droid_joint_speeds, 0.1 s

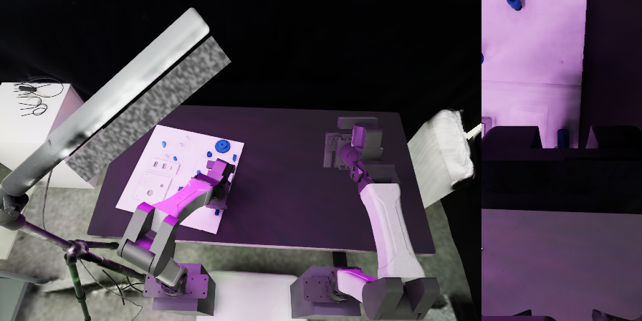R joints 1 73 73 -41 0 0, 343 -244 239, 75 2 -66, 2 -100 0, 73. L joints -25 91 50 -32 -5 -14, 256 135 26, 30 -5 -95, -18 -98 -1, 11. Camera -105 27 998, 50 3 -87, 3 -100 -2

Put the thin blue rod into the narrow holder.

[0.00, 0.00, 0.00, 0.00, 0.00, 0.00, 0.01, 0.32, -0.18, 0.34, -0.58, 0.12, 0.35, 1.00]
